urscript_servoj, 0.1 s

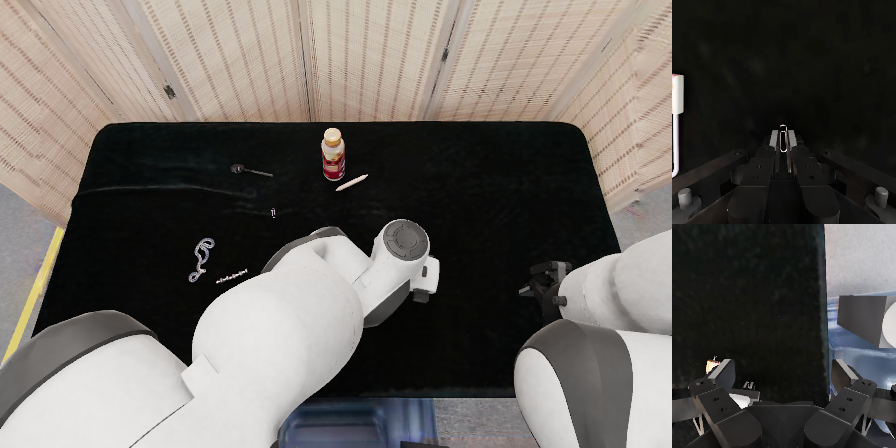R joints -1 -41 0 -153 0 112 44, 332 -255 308, 1 -1 -100, -100 -1 -1, 85. L joints -34 25 -2 -130 2 155 13, 430 -63 20, 0 0 -100, -99 10 0, 7. Camera 237 12 857, 38 5 -92, 11 -99 -2
servoj([-0.0112, -0.7179, 0.0009, -2.6648, -0.0068, 1.9532, 0.7730]) # right
rq_move(0) # right
servoj([-0.6017, 0.4303, -0.0298, -2.2717, 0.0397, 2.7005, 0.2258]) # left
rq_move(234) # left

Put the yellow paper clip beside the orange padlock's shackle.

servoj([-0.6048, 0.4257, -0.0271, -2.2673, 0.0341, 2.6907, 0.2172]) # left
rq_move(255) # left
